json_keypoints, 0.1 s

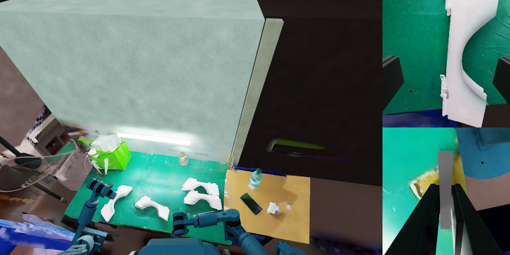R 277 33 14, 0 0 -100, -91 42 1, 9. L 480 514 150, 24 9 -97, -40 -90 -18, 72. Camera -45 -48 1334, 69 0 -72, -2 -100 -1
{"right": {"points": [277.7, 32.7, 133.6, 290.4, 27.2, 13.5, 264.1, 39.3, 13.7]}, "left": {"points": [451.7, 503.1, 266.6, 461.7, 472.3, 142.2, 499.0, 554.8, 158.8]}}

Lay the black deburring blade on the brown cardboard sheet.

{"right": {"points": [277.7, 32.8, 133.6, 286.3, 29.1, 13.6, 268.1, 37.4, 13.7]}, "left": {"points": [451.7, 503.0, 266.6, 461.7, 472.3, 142.2, 498.9, 554.8, 158.8]}}
